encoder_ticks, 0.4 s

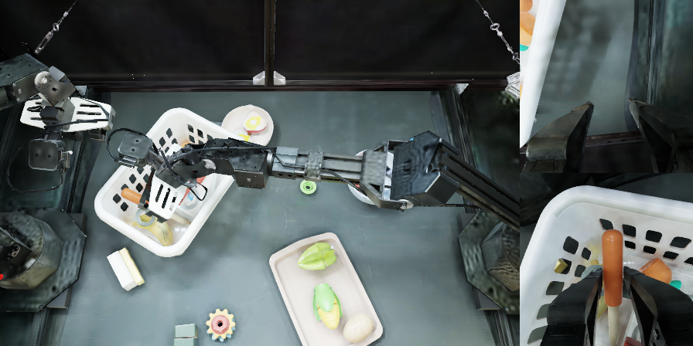R joints -12 54 -44 18 38 -6, 100 243 77, -5 70 -71, 96 -16 -22, 19. L joints 57 -22 41 3 68 149, 207 347 137, 6 1 -100, 6 100 1, 35. Camera -222 7 851, 44 1 -90, 1 -100 -1
1907,2659,1543,2254,2478,1974,19,2698,1800,2517,2079,2821,3740,35

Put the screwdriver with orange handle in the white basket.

1907,2658,1547,2257,2472,1970,30,2698,1800,2517,2079,2821,3740,36
